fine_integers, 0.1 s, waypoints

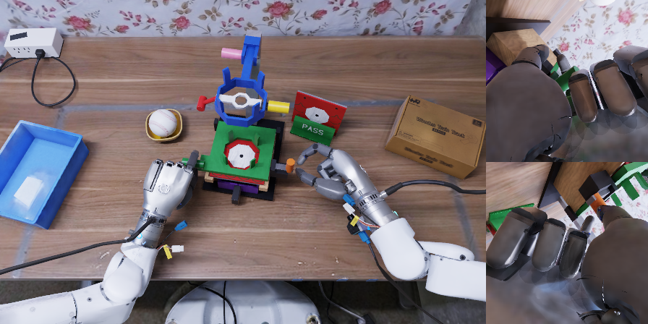R 513 -132 130, 29 85 -44, -93 36 7, 8, tips -42 -152 230, -40 -167 230, -19 -143 134, -1 -140 129, 18 -149 122. L 557 102 77, 79 -18 -59, 60 -1 80, 14, tips -55 153 223, -54 174 223, -29 149 127, -8 150 123, 8 157 114. Camera 149 -4 863, 46 -1 -89, -4 -100 -1
51334,-13180,12971,-11677,17719,8112,789,-4155,-15208,22991,-4050,-16747,22989,-1894,-14265,13366,-114,-14019,12864,1845,-14885,12243,55695,10166,7695,16985,15369,6669,1398,-5524,15279,22294,-5384,17436,22320,-2896,14922,12693,-825,15012,12285,842,15732,11365

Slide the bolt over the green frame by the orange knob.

51255,-13125,12943,-11680,17757,8068,908,-4155,-15211,22991,-4050,-16747,22989,-1892,-14260,13371,-112,-14016,12868,1845,-14885,12242,55428,10523,6856,17067,15557,6616,1598,-5498,15329,22270,-5352,17357,22287,-2896,14921,12694,-825,15012,12285,842,15733,11364
